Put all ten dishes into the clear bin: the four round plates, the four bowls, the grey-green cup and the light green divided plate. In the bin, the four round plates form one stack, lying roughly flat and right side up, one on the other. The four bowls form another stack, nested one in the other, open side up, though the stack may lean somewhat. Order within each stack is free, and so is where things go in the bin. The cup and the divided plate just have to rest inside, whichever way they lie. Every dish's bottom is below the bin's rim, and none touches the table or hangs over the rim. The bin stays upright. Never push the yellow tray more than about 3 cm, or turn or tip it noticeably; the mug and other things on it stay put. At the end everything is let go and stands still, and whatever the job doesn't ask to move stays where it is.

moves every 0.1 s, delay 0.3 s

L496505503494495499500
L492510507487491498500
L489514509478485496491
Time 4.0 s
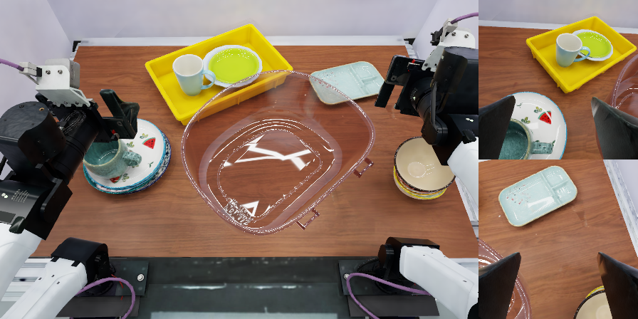C559 R586627368518542589598502479087 L438617353516514598598485486087

L488511509473480494491
L487507505472476492484
L485509501471474491490
L483512497469472491484
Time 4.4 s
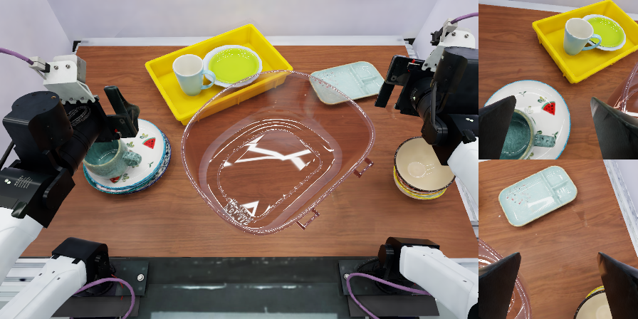C559 R586627368518542589598502479087 L436623356507532594599483498079

L484513494468472491490
L484513493468472491484
L484513490467472491490
L480512489468471491484
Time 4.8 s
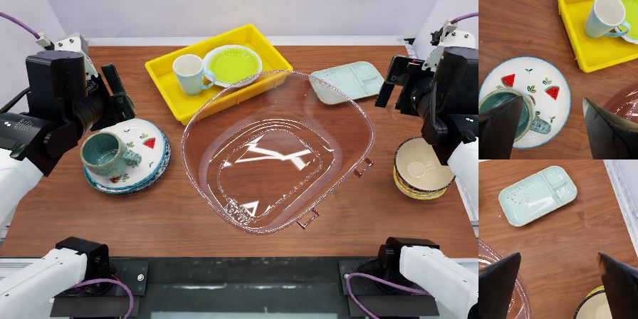C559 R586627368518542589598502479087 L434627359492560580595480525061

L480510488468471491490
L481512487467471490488
L484514485466472489494
L488520485473478490500
